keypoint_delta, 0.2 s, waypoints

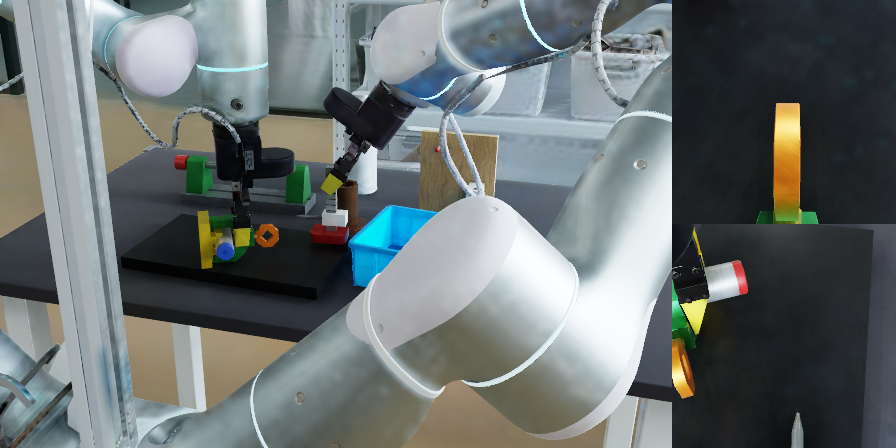R -9 437 1205, -56 82 10, 18 0 98, 12. L -148 497 1142, 0 100 -1, 17 -1 -99, 20. Camera 560, 0 39 92, 100 1 0

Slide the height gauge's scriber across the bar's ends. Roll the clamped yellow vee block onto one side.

R498501494502500510498500487 L498498517503500524494499479
